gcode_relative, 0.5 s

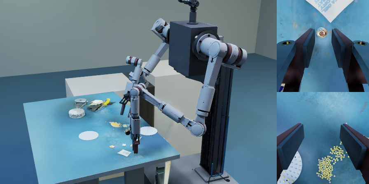R 417 13 105, 37 22 -90, 53 -85 1, 50. L 453 280 24, 0 1 -100, -13 -99 -1, 24. Camera 945 1676 883, -32 -88 -34, -94 34 0

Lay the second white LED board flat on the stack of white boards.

T1 G91 G1 X0.0 Y0.0 Z0.0 A0.0 B0.0 C0.0 S50.0
T2 G91 G1 X-2.3 Y-1.0 Z24.4 A-0.2 B0.0 C-0.3 S55.7
